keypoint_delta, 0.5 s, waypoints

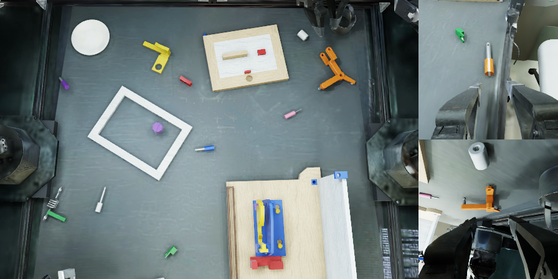R 286 784 436, 20 76 -62, 83 20 52, 38. L -206 821 -173, 85 50 17, 20 0 -98, 30. Camera 857, 0 98 20, 100 0 0

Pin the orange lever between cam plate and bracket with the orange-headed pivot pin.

R506517484498499498506500503 L526513511500502493500502502
